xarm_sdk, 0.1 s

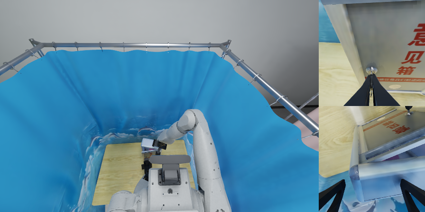R 501 24 291, 23 11 -97, 22 96 16, 90. L 425 158 147, 91 19 -37, 18 -98 -4, 5. Camera -42 67 1440, 69 -4 -72, -2 -100 3
right.set_servo_cartesian([501.0, 24.3, 291.2, 170.6, 11.2, 165.0])
right.set_gripper_position(847)
left.set_servo_cartesian([424.8, 158.4, 146.8, -173.9, -68.4, 4.9])
left.set_gripper_position(43)

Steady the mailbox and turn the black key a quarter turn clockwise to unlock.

right.set_servo_cartesian([497.9, 23.4, 289.2, 171.2, 10.7, 165.2])
right.set_gripper_position(842)
left.set_servo_cartesian([425.1, 158.3, 146.8, -174.0, -68.4, 5.1])
left.set_gripper_position(176)
